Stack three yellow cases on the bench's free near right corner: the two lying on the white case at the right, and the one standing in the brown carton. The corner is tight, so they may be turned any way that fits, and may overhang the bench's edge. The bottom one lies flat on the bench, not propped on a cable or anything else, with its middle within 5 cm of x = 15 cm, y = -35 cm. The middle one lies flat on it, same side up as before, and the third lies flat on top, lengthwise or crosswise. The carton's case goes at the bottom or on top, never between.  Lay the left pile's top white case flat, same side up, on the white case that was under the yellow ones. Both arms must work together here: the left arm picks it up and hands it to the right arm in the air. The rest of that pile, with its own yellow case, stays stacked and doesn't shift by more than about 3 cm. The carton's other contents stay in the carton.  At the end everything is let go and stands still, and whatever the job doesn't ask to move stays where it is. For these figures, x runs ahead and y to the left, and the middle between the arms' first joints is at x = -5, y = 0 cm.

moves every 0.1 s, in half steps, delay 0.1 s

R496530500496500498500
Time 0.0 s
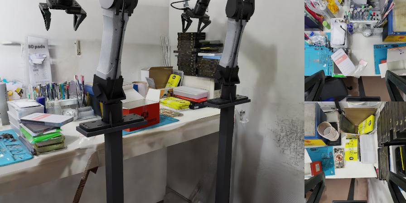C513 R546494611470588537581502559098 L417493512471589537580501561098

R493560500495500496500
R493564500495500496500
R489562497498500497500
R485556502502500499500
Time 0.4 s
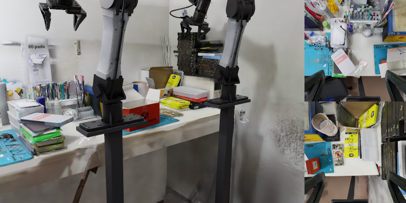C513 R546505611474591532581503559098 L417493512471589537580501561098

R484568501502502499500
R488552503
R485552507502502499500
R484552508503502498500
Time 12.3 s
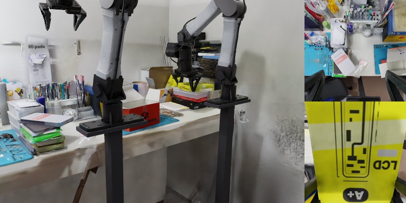C513 R541563592510598515555508417089 L417493512471589537580501561098

R543576464488548481490
R542600465488532481490
R538606467489520483490
R531596474492512486490
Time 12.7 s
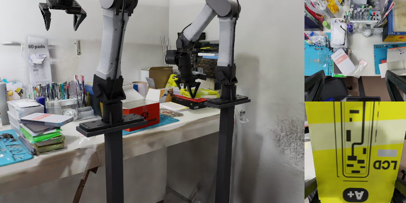C513 R544574590515598511539504408089 L417493512471589537580501561098

R525576480494506490490
R525564480494504490490
R530558477493502488490
R536554471491502485490
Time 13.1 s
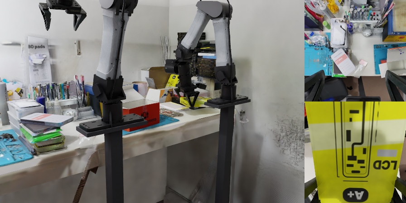C513 R542581592513598512537506407089 L417493512471589537580501561098

R538550467489502483490
R540544466489502483490
R542536465489500483490
R545534463488500481490
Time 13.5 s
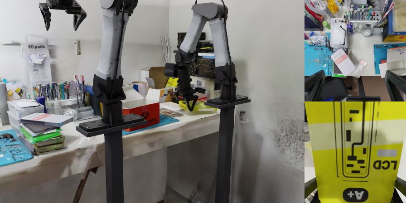C513 R541586593512598513536508407089 L417493512471589537580501561098

R547534462487500482490
R547538462486500481490
R547538459486500481490
R547532459486500481490
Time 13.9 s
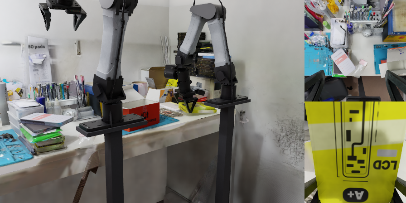C513 R541589593512598513536508407089 L417493512471589537580501561098

R547526459486500481490
R549522458486500481490
R551522457486500481490
R551522457485500479490
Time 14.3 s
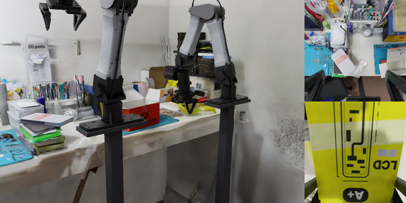C513 R541589593511598514536509407089 L417493512471589537580501561098

R551522457485500479490
R544518461486500481490
R533510470490500487490
R518502484495500491490
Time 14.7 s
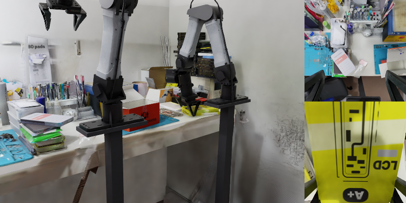C513 R546592588518598508537501407089 L417493512471589537580501561098

R509498495
R503498498
hold
hold
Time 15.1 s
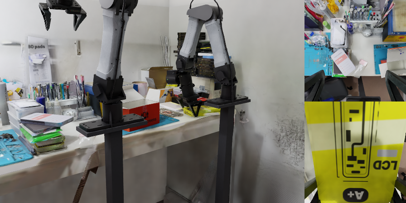C513 R547592587520598507537499407089 L417493512471589537580501561098

R498500504
R499500506
R499498506
R499498506
R498498504
R498498504
R498500504
R498500504501500502514
R498500501501500502510
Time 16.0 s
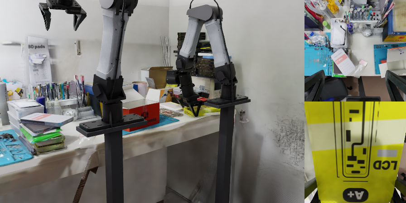C513 R547592588521598507537499407090 L417493512471589537580501561098

R498500501501500502508
hold
R496500498
R496500498
R496486498
R496472498
R496454498
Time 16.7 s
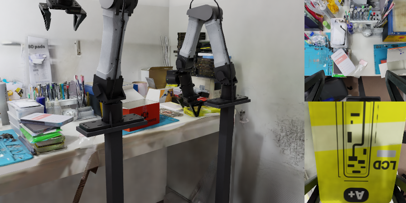C513 R547591588521597508537500407097 L417493512471589537580501561098

R494442499
R492418503500494500500
R493400504500486496500
R497406514502472492500
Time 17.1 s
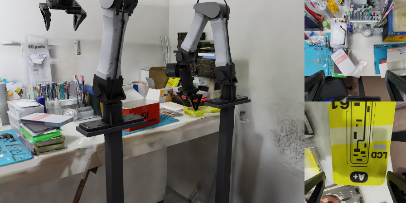C513 R545580590519598511538503407097 L417493512471589537580501561098

R501424521506458487500
R509446525507450481500
R507454531509446480500
R499454540513444483500
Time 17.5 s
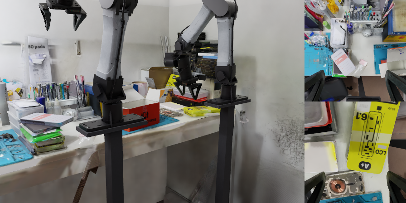C513 R544570593521596518555504416097 L417493512471589537580501561098

R492452547515442486500
R488452550518442487500
R488450552518442487500
R485452556519442488500
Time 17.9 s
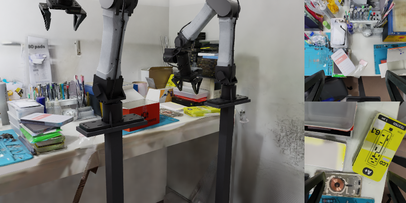C513 R544566598521594527573503431097 L417493512471589537580501561098

R481452561520442490500
R480454566524442492500
R478454570525442494500
R475456574527442495494
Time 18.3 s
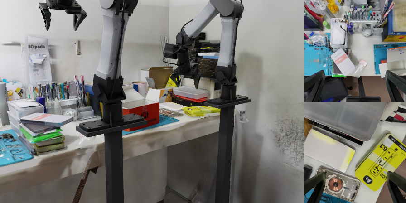C513 R542561604518591538589502454097 L417493512471589537580501561098

R475460574528442497494
R478470575528444497491
R479474576529444498494
R473480582532444502489
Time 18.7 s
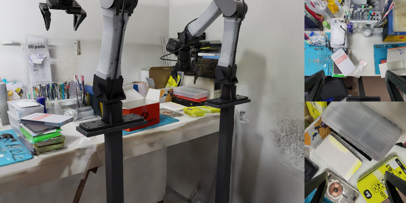C513 R542557614509586551598501481087 L417493512471589537580501561098

R467482584533442508491
R460486591536440513484
R456490596539440518488
R450492601540440520483
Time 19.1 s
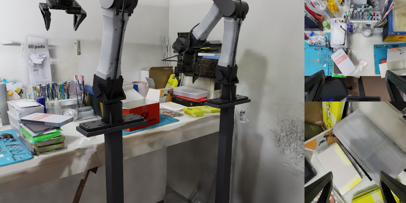C513 R542559624495580560600503503068 L417493512471589537580501561098

R448496598540440520489
R448484576535452518494
R450478568531462516495
R453476562526472515495
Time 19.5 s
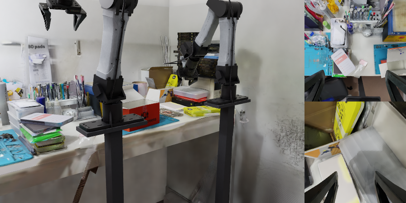C513 R540563633482575564598506521057 L417493512471589537580501561098

R460484560522478512500
R465480562520484513500
R467472558520486513500
R469470552520488513500
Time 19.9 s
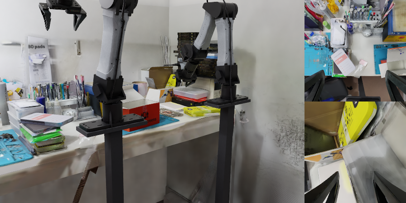C513 R538566638476573564596507528054 L417493512471589537580501561098

R473472547519488512500
R475476544518490510500
R477476542516490511500
R475476544516490511500
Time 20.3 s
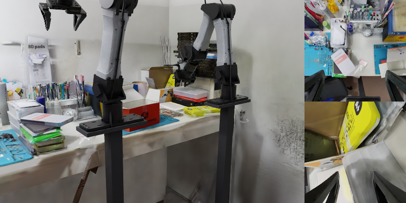C513 R536567642473571565595507531054 L417493512471589537580501561098

R476472538516490511500
R478472533515492509500
R479470527515492509500
R481472526515494509500
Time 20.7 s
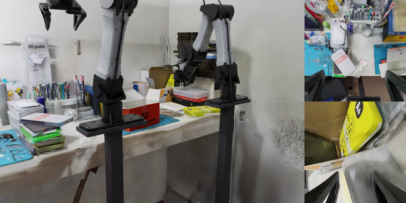C513 R536567643472570565595508532054 L417493512471589537580501561098

R481472526515494509500
R482472525514494510500
R485476521511494507500
R487480517509496506500
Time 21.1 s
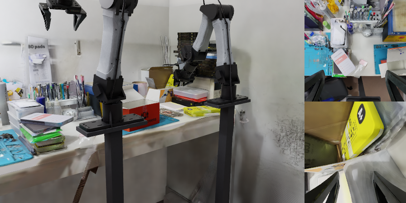C513 R535565645469567567594509534054 L417493512471589537580501561098

R492488510507498503500
R498496504
hold
R501504497
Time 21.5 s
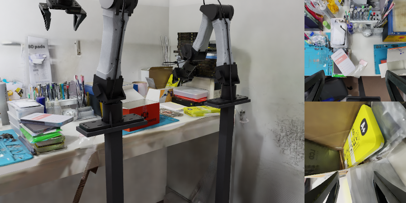C513 R533563647467564569593509535054 L417493512471589537580501561098

R502504496
R502504496
R502504496
R502504496
R502504496
R502504496
R503504498
R500512512
R498518523
R495518529
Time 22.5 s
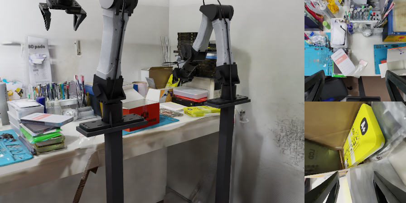C513 R533565647468566568593509535054 L417493512471589537580501561098

R492504536
R487494536
R486490534505500504500
R488492526
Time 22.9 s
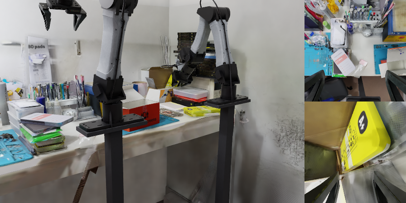C513 R533568651469567568594509534054 L417493512471589537580501561098

R490492522
R490494522
R487494525
R489494523
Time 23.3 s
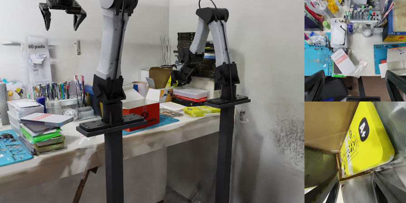C513 R532568653469566568594509534054 L417493512471589537580501561098

R492494517
R495496510
R495496508
R496496505
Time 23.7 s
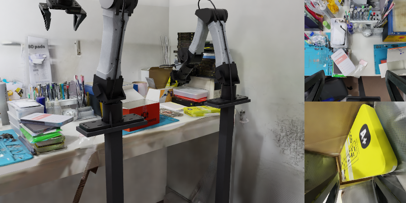C513 R531568655468566569593509534053 L417493512471589537580501561098

R494496506
R497496507
R496496505
hold
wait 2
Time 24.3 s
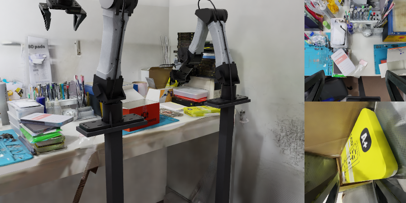C513 R530567656468565569593509535053 L417493512471589537580501561098

hold
R500502500500500500473
R500502500500500500473
R500500500500500500486
hold
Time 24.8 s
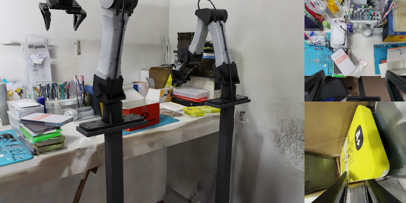C513 R530567656468565569593509535027 L417493512471589537580501561098

hold
hold
R490494495500496500490
R483490487500494500490
R484490489500494500495
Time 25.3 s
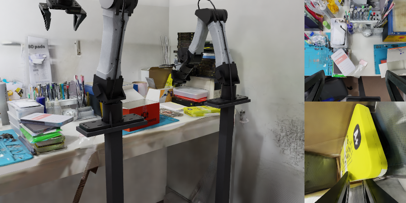C513 R530567656467565568593510535019 L417493512471589537580501561098

R482490485502492499490
R477488481501490497490
R476488477501490497492
R488492481501494494495
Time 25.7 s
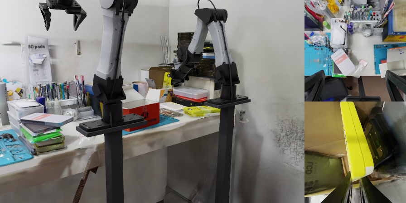C513 R526566654463564567591512539014 L417493512471589537580501561098

R494492483501496494487
R490490480501494494487
R486488478501492494488
R485488476501492494490
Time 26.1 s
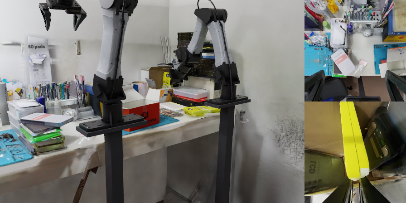C513 R526566654463565567591512539013 L417493512471589537580501561098

R487488480500492496490
R491488482501494497490
R496488486
R496488486
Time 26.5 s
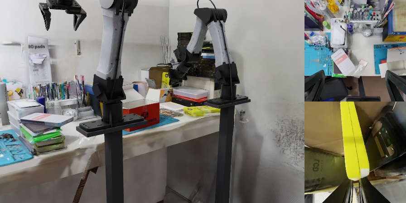C513 R525566653463565566591511540013 L417493512471589537580501561098

R496488486
R496488486
R497488488
R499490494
R497490499
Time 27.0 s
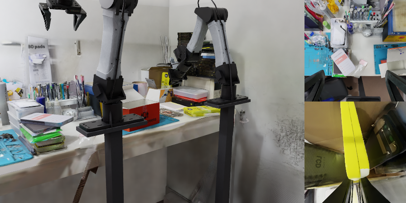C513 R525566650463567565590510542013 L417493512471589537580501561098

R498490504
R498492504
R499492506
R499492506
R497492507
R497492507
R499494506
R498496504
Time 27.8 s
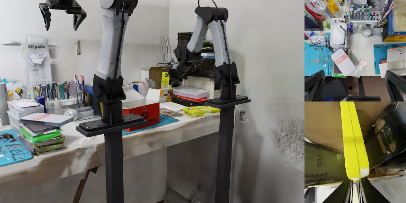C513 R524565650462566565590510542013 L417493512471589537580501561098

R499498503
hold
hold
hold
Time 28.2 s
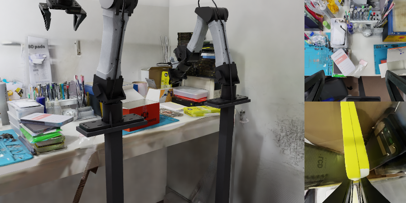C513 R524565651462565566590510542013 L417493512471589537580501561098

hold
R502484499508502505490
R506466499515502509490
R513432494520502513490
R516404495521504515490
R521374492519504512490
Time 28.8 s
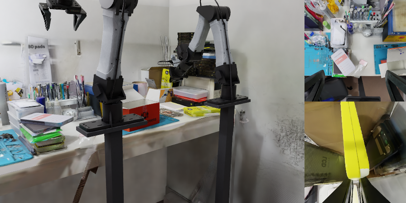C513 R525559649460560569590510543013 L417493512471589537580501561098

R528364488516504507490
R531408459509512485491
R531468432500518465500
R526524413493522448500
